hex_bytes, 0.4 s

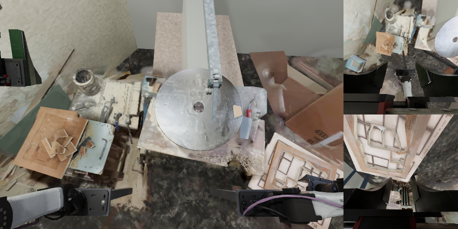R 587 957 -25, 12 99 -2, -27 2 -96, 57. L -334 402 217, 1 87 49, 100 1 -2, 87. Camera 1135, 1 95 31, 100 -1 0

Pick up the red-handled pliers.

6A43E34E287781F1F06CE800800800800800800000
